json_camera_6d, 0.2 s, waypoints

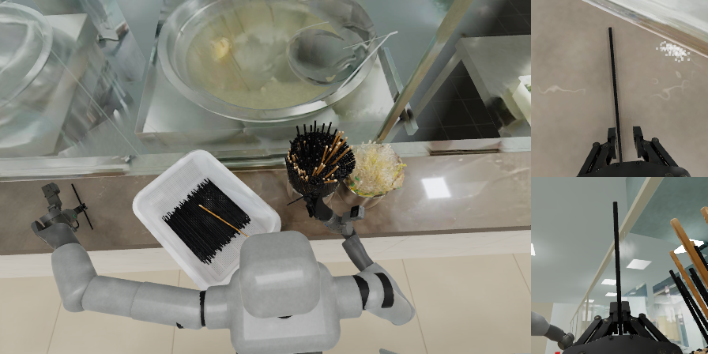R 134 65 865, -60 -50 -63, 29 -87 41, 5. L -777 135 1121, -35 -7 93, 81 -52 26, 21. Camera 1112, -2 -45 -89
{"right": {"position": [0.134, 0.065, 0.865], "rotation": [0.750, -0.061, -0.659, 0.289, -0.866, 0.409], "gripper": 0.005}, "left": {"position": [-0.777, 0.135, 1.121], "rotation": [-0.467, -0.851, -0.241, 0.813, -0.520, 0.263], "gripper": 0.021}}

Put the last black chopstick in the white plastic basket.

{"right": {"position": [0.043, 0.048, 0.827], "rotation": [0.778, -0.245, -0.578, 0.104, -0.858, 0.503], "gripper": 0.000}, "left": {"position": [-0.778, 0.149, 1.140], "rotation": [-0.485, -0.845, -0.226, 0.802, -0.533, 0.271], "gripper": 0.022}}
